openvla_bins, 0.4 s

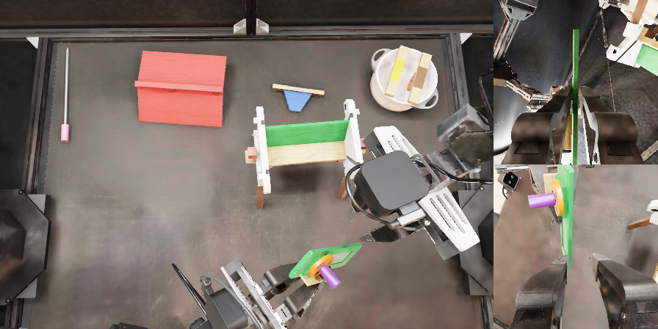R 142 78 454, -47 57 67, -42 -81 40, 21. L 96 136 480, 80 -59 7, -53 -64 55, 5. Camera 705, -1 -20 -98

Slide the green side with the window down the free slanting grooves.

124 123 123 109 128 109 86 128 128 128 130 128 130 0
